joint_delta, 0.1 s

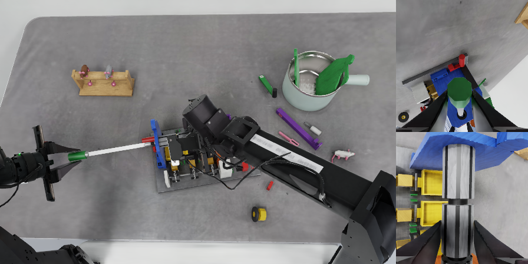R joints 48 103 82 -34 -2 -58, 316 51 138, 36 41 -84, 87 18 46, 30. L joints 37 80 54 -61 52 -53, 259 328 142, 45 -60 -66, 88 17 45, 20. Camera -1 2 866, 41 4 -91, 2 -100 -3

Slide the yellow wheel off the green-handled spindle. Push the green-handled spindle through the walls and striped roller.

R500500500500500500470 L487489490522502478480
